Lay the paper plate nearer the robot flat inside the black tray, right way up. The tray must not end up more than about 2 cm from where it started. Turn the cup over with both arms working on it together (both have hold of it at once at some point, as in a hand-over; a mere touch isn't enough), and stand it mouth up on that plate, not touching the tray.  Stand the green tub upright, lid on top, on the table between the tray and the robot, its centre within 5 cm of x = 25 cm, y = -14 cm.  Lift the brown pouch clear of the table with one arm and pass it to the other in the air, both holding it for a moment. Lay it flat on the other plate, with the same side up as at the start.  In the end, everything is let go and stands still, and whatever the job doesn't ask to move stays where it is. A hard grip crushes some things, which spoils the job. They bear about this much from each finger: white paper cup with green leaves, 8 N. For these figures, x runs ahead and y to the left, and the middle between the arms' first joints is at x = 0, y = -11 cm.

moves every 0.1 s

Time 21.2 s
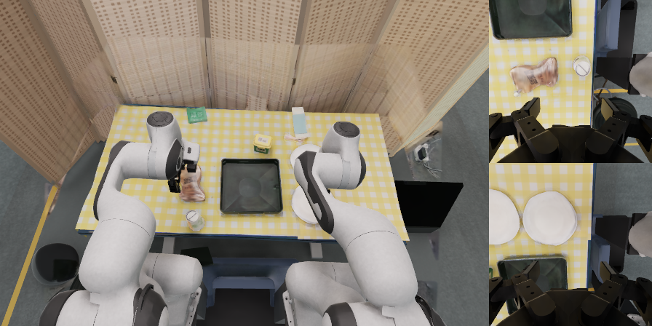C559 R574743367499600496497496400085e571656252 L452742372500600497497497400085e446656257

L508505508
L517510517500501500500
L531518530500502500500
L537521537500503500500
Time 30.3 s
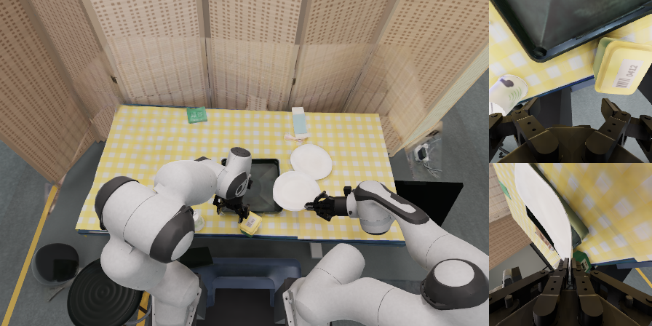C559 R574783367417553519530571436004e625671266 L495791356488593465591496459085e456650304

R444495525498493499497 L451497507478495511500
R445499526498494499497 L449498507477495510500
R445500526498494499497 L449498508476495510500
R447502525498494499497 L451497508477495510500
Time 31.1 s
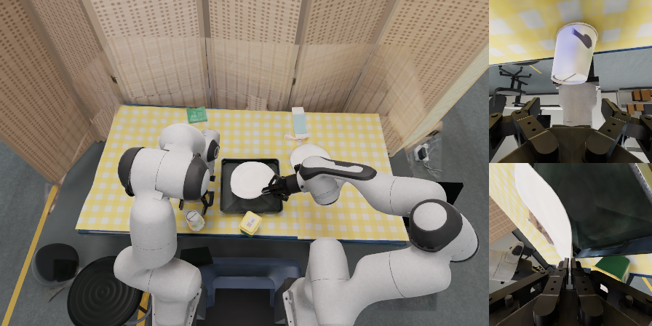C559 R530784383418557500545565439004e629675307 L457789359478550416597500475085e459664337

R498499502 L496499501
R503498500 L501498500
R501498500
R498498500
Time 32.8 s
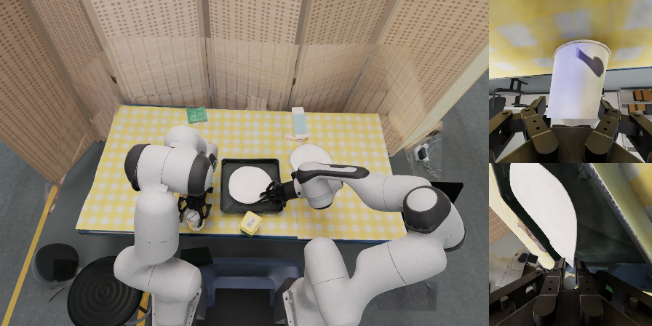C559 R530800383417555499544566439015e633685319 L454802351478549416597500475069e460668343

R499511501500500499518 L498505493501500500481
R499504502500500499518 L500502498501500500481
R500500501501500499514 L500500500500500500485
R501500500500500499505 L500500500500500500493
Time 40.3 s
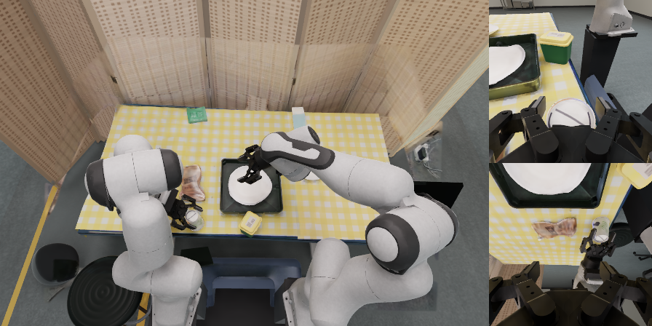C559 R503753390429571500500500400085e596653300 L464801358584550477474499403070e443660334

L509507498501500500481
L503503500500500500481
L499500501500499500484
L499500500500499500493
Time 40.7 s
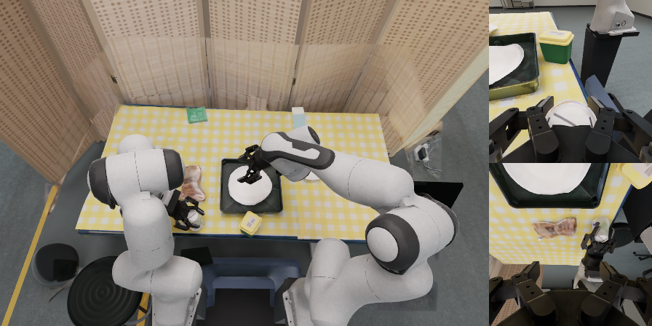C559 R503753390429571500500500400085e596653300 L466803357584550478474499403051e444661335

hold
hold
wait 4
L500490501
L500480501
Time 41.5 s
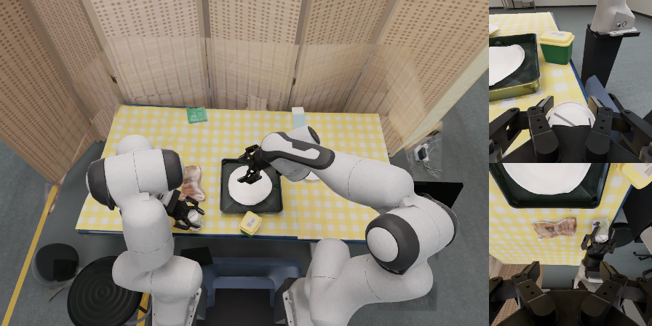C559 R503753390429571500500500400085e596653300 L467801358584550478475500403051e444660333

L500472500
L500473498
L500486497
L500497498
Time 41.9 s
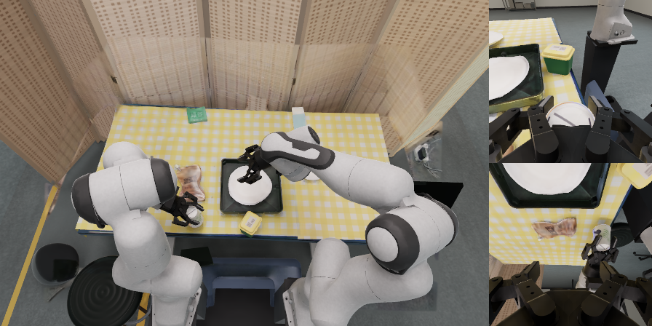C559 R503753390429571500500500400085e596653300 L467792357584550479475500403051e442655323

L499502499
hold
hold
hold
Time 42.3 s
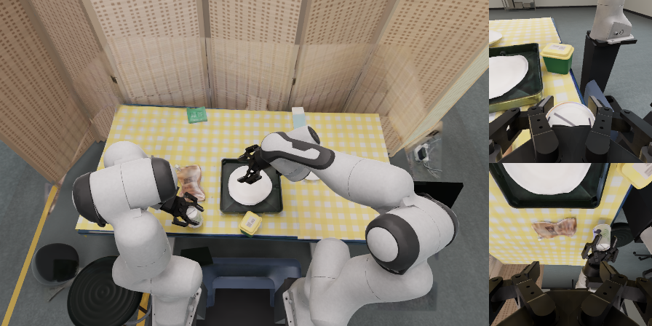C559 R503753390429571500500500400085e596653300 L467793357584550478475500403051e442655323

hold
R501500508 L502499503496498501500
R502501517 L504497506491495502500
R503502530 L507496512485491502500
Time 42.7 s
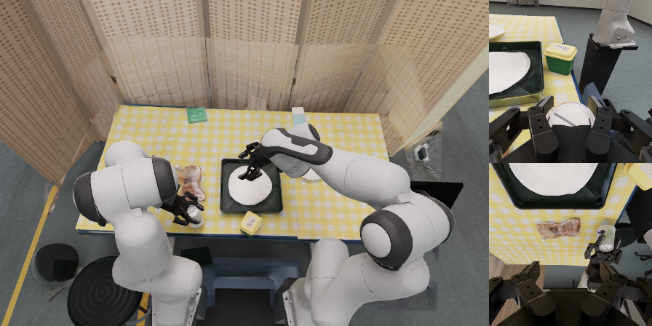C559 R504753395429571500500500400085e591652302 L468792359584549478481489402051e443655324

R503503537 L509495515482488503500
R504503540 L509496516480488503500
R504501533 L510495516479487503500
R502501522500499501500e410505502 L505497510488493502500
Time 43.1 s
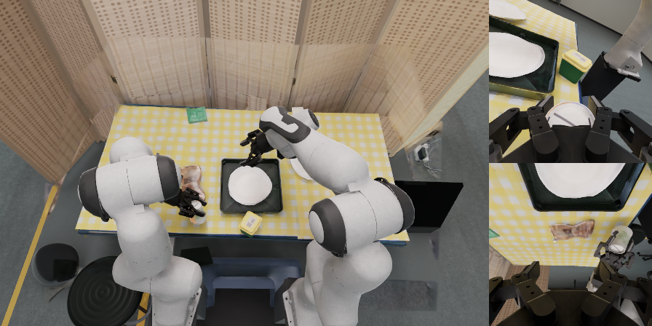C559 R505754409429571500500500400085e567651307 L471790365586546479499461408051e444656326

R501503519e432512508 L506497510489493502500
R502501521 L508495513482489503500
R504497512 L510494517479487503500
R501500502 L510495517479487503500
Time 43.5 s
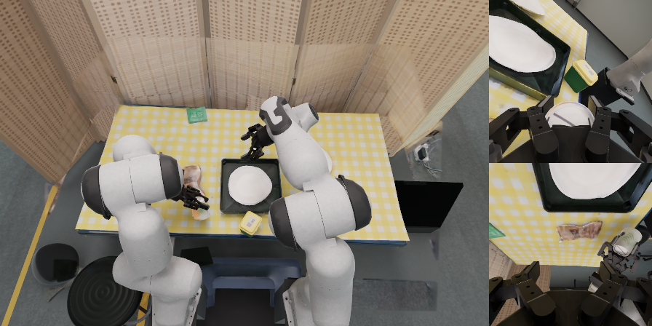C559 R506755416429570500501500400085e549655310 L474788371588544482515438423051e445657327

R498501497 L510496516479487503500
L510495516479487504500
L510494517479487504500
L510494517480487503500
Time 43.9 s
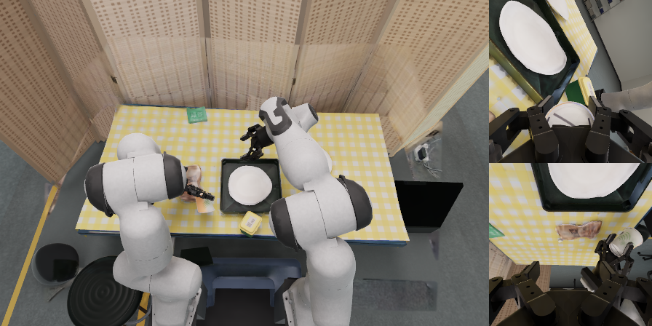C559 R506755415429570500501500400085e549655310 L477786378589543485531418452051e446657328

L509495516480487503500
L510495516479487503500
L510495517479488503500
L510495517479488503500
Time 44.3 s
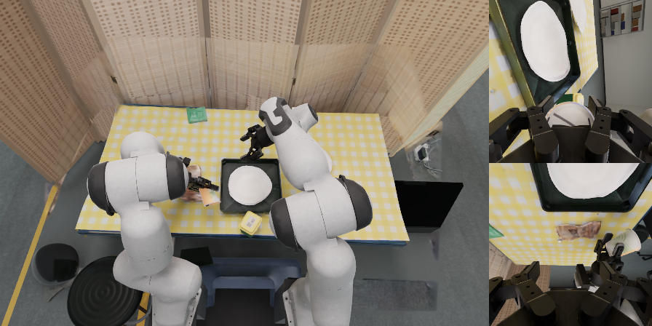C559 R506755415429570499501500400085e549655310 L481784384590542489540409487051e447658329

L509496517478488502500
L510495516478489501500
L510495517478490500500
L510494517477490500500
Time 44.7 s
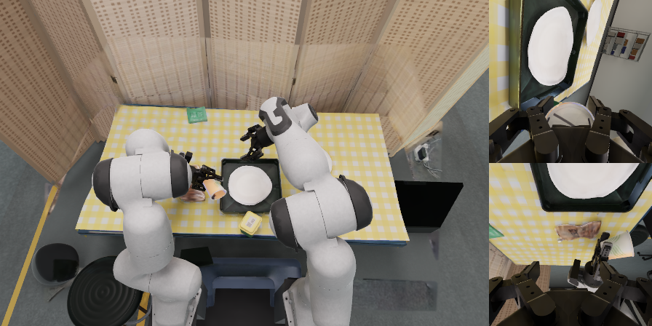C559 R506755415429570499501500400085e549655310 L484782390591539490541411521051e449659331

L509495517477490500500
L509495517477491499500
L510494517477491499500
L510494517477490499500
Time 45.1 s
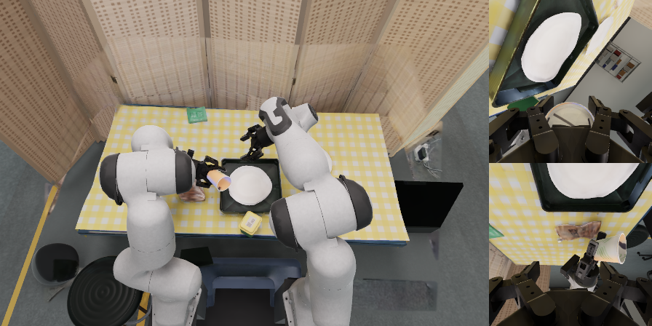C559 R506755415429570499501500400085e549655310 L489779398594534490533427560051e450662336

L509494517478490500500
L509494516478490500500
L510495517477490499500
L510494517477490499500
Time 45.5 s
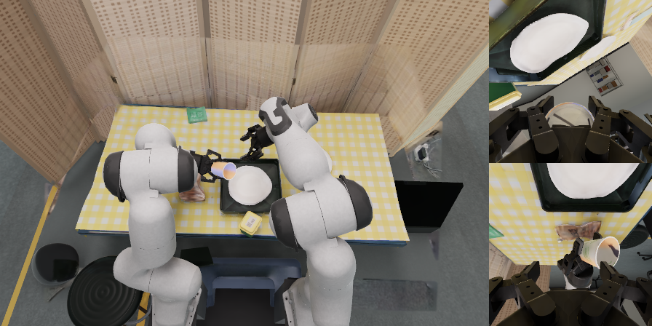C559 R506755415429570499501500400085e549655310 L492777405595530493520453586051e451663338

L509495517477490499500
L509494517478490500500
L510494516478491500500
L510495516479491500500
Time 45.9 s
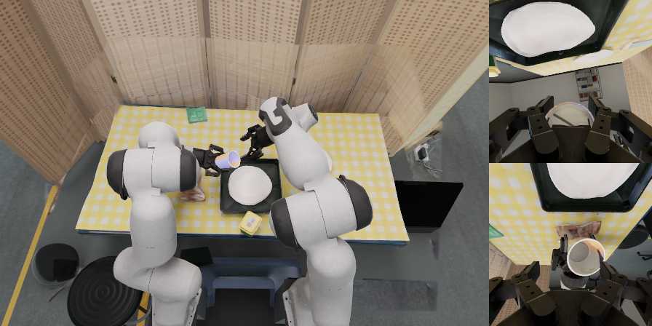C559 R506755415429570499501500400085e549655310 L496775411596527497507486599051e452664339

L507496514484492499500
L505498510488494500500
L502499505494497500500
L501499503
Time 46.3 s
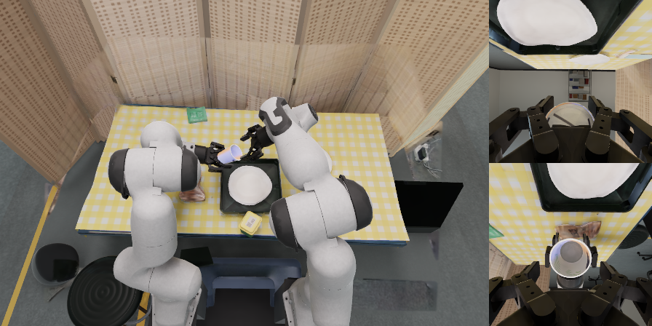C559 R506755415429570499501500400085e549655310 L498774415597526500500500600051e453665340

hold
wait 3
R492508500500500499500
R485515500500501497500
R480521501500501497500
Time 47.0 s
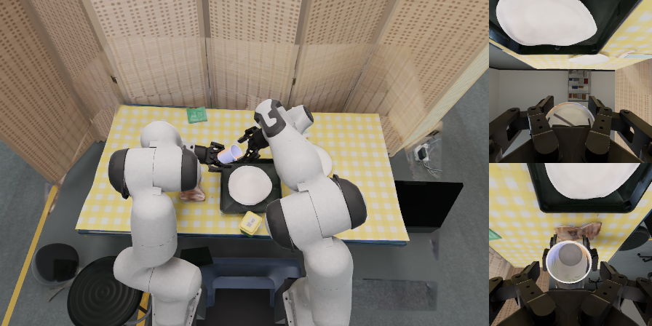C559 R502759415430572499501500400085e546656310 L497774415597526500500500600051e453665340

R480519501
R485516502
R487516503
R491509502501500500480
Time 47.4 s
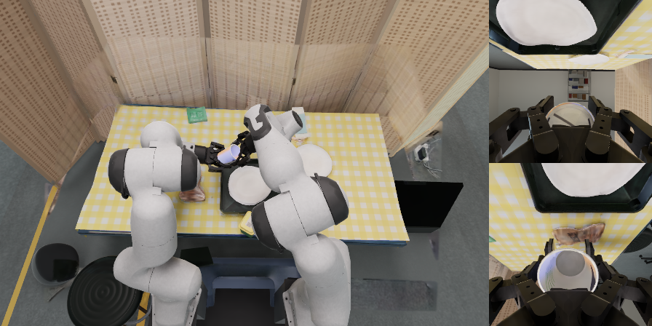C559 R495766415431572499500499400083e539660312 L497774415597526500500500600051e453665340

R496503501501500500480
R501498501501500501484
R502499501500500501493
hold
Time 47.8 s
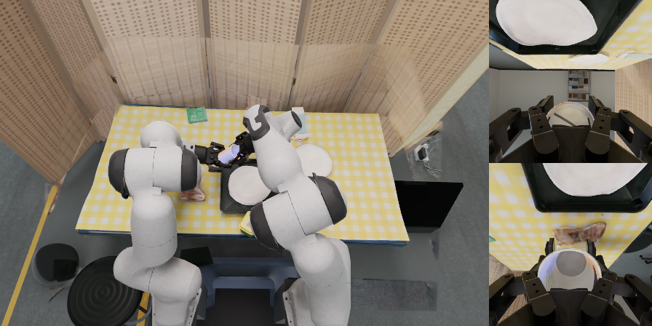C559 R495765415431572500500500400065e538660312 L498774415597526500500500600051e453665340

hold
hold
hold
hold
hold
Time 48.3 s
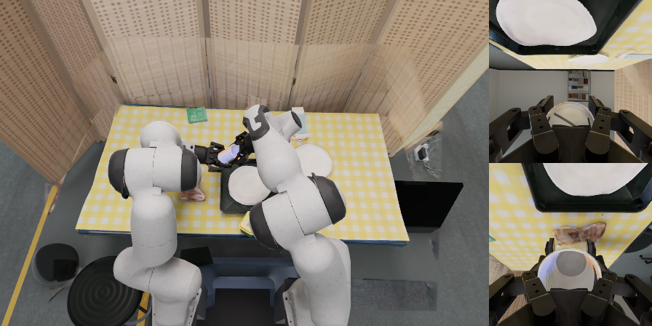C559 R495766415430572500500500400065e538660312 L497774415597526501499500600051e453665340

L501499500500500500523
L501499500500500500523
L500500500500500500520
L499502499499500500512
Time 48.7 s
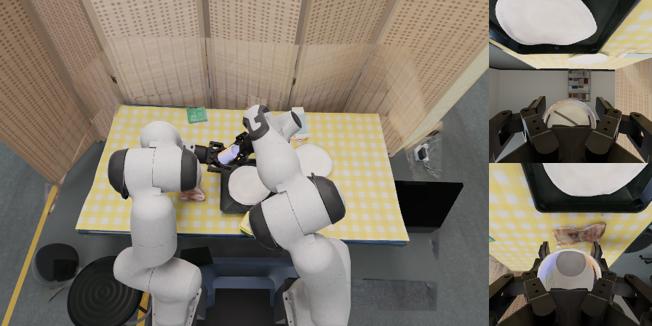C559 R495766415431572500501500400065e538660312 L498774415597526500500500600072e452664340

R508492499 L487498500
R516484499 L475494501
R520492495501496494500 L462491500502502501511
R518506491502492488500e509494495 L458492498503504503511
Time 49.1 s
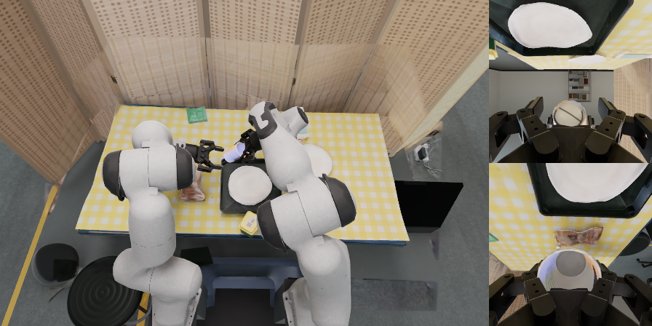C559 R502763414434575498505502400065e541658311 L486772415596527500501498600080e450664340

R513523488504489482500e495501495 L470503496507510509508
R513527488505488480500 L481514494511516513500
R516527488505488480500 L489519494512517515500
R516527489505488480500 L486520494512516515500
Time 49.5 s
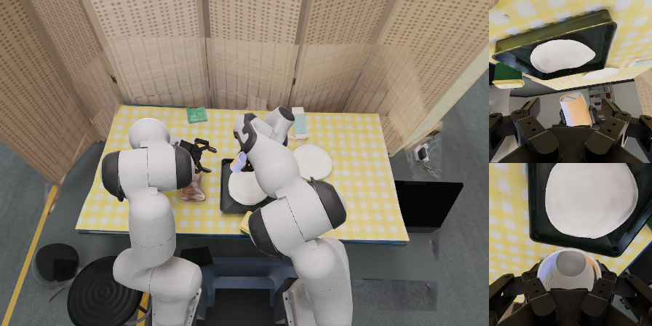C559 R508774410459591495525505403065e536660308 L478777412588546486524485596085e449664339

R516526489505488480500 L482519493512516515500
R516527489505488480500 L483517493512516514500
R515525490505488481500 L485517494512516514500
R515524491504489482500e482509492 L483518493512516515500
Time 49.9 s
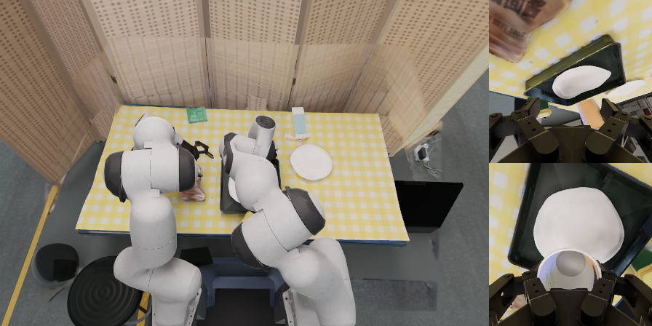C559 R514785405488599497544503410065e526665304 L470785410570567477550476583085e452663338

R512518493503491486500e488507494 L483517493512516515500
R509513495503494490500 L484516493513516515500
R505505498502497495500 L483517493513516515500
R501502499 L483518492513515515500
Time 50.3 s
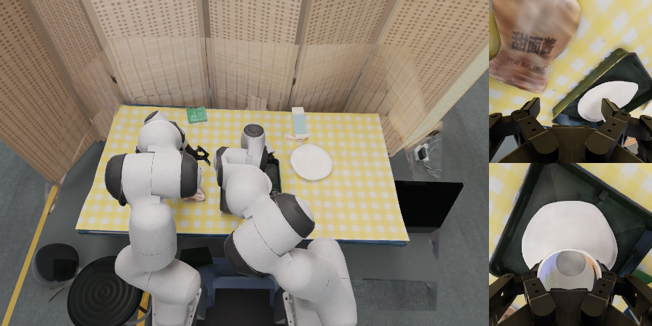C559 R517790403500600500551500414065e522667301 L463792407547585477574477563085e454660333

L483518493512515514500
L483517493512516514500
L483517494513516515500
L483516494513516515500
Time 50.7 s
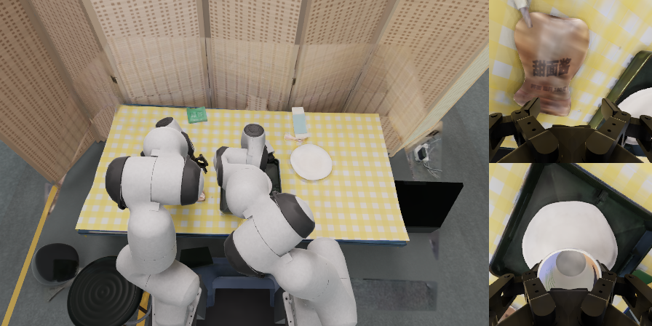C559 R517790403500600500551500414065e522667301 L456800405522596485591485539085e456658329

L484516493512515514500
L483515494512514514500
L487512496510512511500
L491509495507509508500
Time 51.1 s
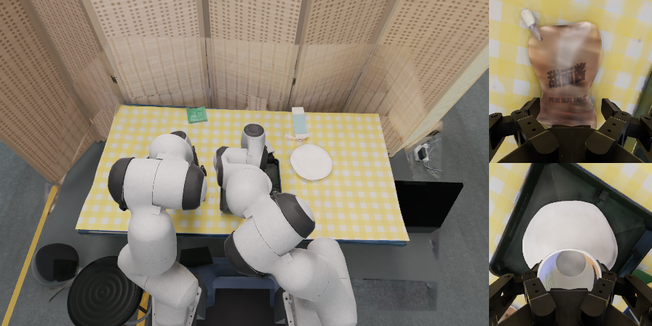C559 R517790403500600500551500414065e522667301 L451806403502600498598498519085e458657327

L495503499503504504500
L497501501
hold
hold
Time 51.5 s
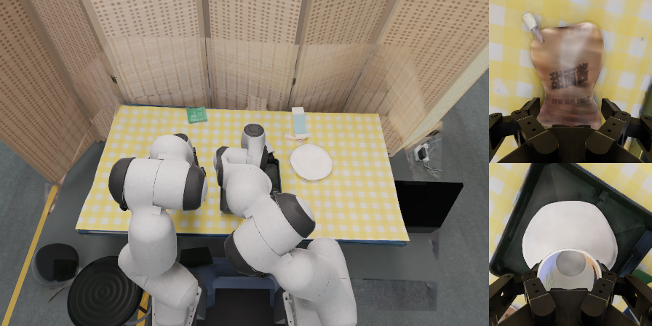C559 R517790403500600500551500414065e523667302 L450806403500600500599500517085e459657327

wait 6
R500497501500496500500
R501495501500491500500
R501492502500485501500
R502490502500482501500
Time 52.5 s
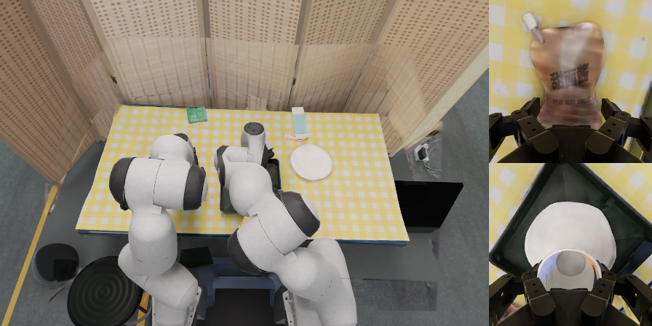C559 R517788404500600500562500421065e524665302 L450806403500600499599500517085e459658327

R502491503500480500500
R502492504501479500500
R502500505501479500500e512494509
R503507505500478501500e511496512
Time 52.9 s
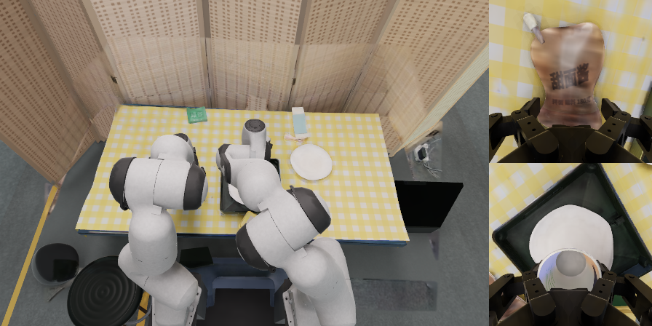C559 R518786406500600501586501448065e530662304 L450806403500600499599500517085e459658327

R503511503500479500500
R502511503500481500500
R498509501500485500500
R501507501500489500500
